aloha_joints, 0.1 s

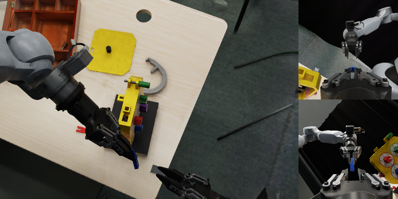R joints -34 44 -50 94 85 13 -57, 282 80 183, 6 96 28, 75 15 -65, 26. L joints 108 34 -34 -106 -93 2 59, 286 149 206, -23 -84 -50, -75 -17 63, 12. Camera 108 33 1015, 35 15 -92, 40 -92 0
[1.889, 0.591, -0.599, -1.858, -1.622, 0.033, 1.027, 0.13, -0.596, 0.771, -0.870, 1.645, 1.487, 0.229, -0.987, 0.29]

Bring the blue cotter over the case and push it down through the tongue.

[1.910, 0.589, -0.628, -1.846, -1.637, 0.041, 1.045, 0.00, -0.598, 0.773, -0.872, 1.659, 1.490, 0.226, -0.973, 0.28]
